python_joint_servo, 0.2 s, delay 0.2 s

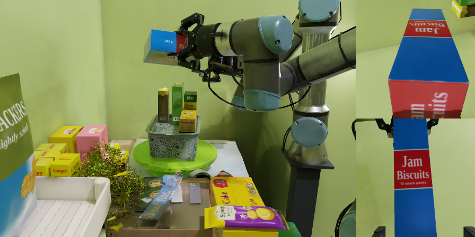R joints 71 -88 143 -255 -39 -239, 457 -104 420, 82 53 22, -4 -34 94, 85. L joints 53 -101 130 -203 -93 -78, 502 79 466, 77 -63 -10, 5 22 -97, 51. Camera 388 923 503, 11 -95 -28, -99 -12 1
right.servo_j([1.233, -1.529, 2.492, -4.458, -0.685, -4.171])
right.gripper.move(0.085)
left.servo_j([0.922, -1.771, 2.269, -3.540, -1.617, -1.360])
left.gripper.move(0.051)

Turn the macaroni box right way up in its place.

right.servo_j([1.274, -1.690, 2.712, -4.244, -0.992, -3.898])
left.servo_j([1.030, -1.743, 2.042, -3.102, -1.992, -1.087])
